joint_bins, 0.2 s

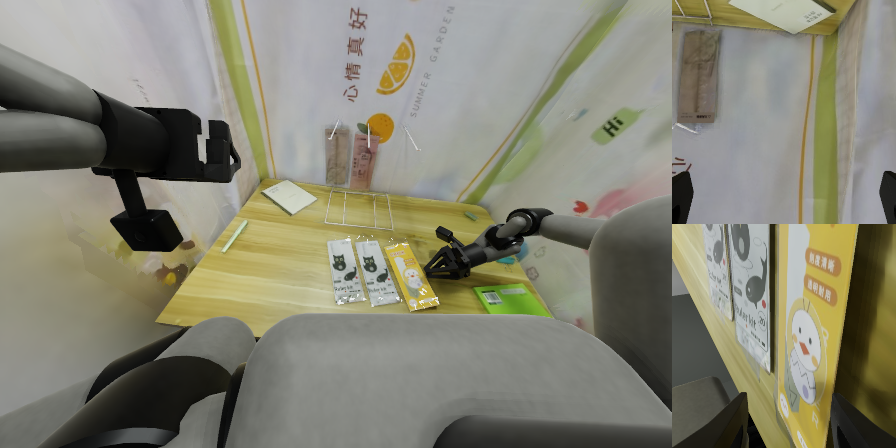R joints -38 80 -54 -102 80 58 -54, 331 -228 44, -14 84 -53, 9 -52 -85, 40. L joints 50 82 131 -132 21 -66 -82, 320 241 362, 79 -2 -61, 2 100 -1, 89. Torso joints 511. Base. Camera 63 58 502, 70 -4 -72, -1 -100 5

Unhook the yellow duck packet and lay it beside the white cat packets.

127 133 133 134 115 134 110 115 128 128 128 128 128 128 128 253 128 128 128 128
